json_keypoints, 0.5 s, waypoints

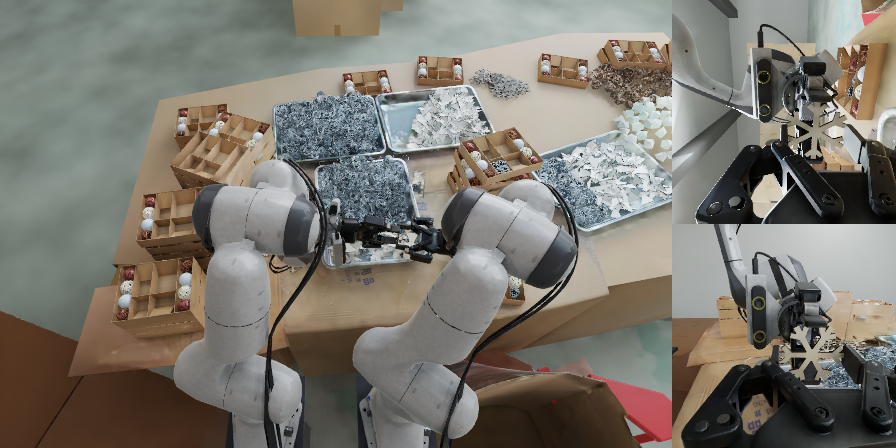R 428 -200 173, 15 99 2, 99 -16 1, 66. L 430 -193 173, -14 -99 0, -1 0 -100, 60. Camera -154 -38 1142, 54 2 -84, 0 -100 -2
{"right": {"points": [409.0, -318.9, 171.1, 385.0, -193.7, 172.7, 470.2, -207.1, 173.6]}, "left": {"points": [446.9, -73.7, 173.3, 430.2, -192.5, 133.3, 430.6, -192.6, 213.1]}}

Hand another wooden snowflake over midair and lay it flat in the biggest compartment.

{"right": {"points": [408.4, -319.9, 170.9, 404.3, -197.7, 172.6, 450.1, -205.0, 173.0]}, "left": {"points": [446.6, -74.7, 172.8, 429.7, -193.5, 119.0, 430.5, -193.6, 226.6]}}
